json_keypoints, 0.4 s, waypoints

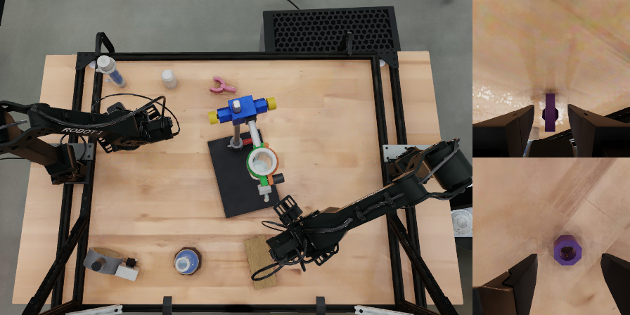R -160 -166 37, 0 0 -100, 79 61 0, 47. L 146 315 21, 49 30 -82, -53 85 -1, 34. Camera -160 -3 949, 21 1 -98, 0 -100 -1
{"right": {"points": [-160.5, -166.3, 157.1, -186.7, -186.9, 37.1, -133.3, -146.0, 37.2]}, "left": {"points": [87.1, 279.1, 119.4, 131.8, 338.1, 21.1, 160.5, 291.9, 21.5]}}

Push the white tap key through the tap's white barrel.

{"right": {"points": [-160.5, -166.2, 135.4, -186.9, -187.0, 15.3, -133.1, -145.7, 15.5]}, "left": {"points": [87.1, 279.1, 119.4, 131.8, 338.0, 21.1, 160.5, 291.9, 21.5]}}
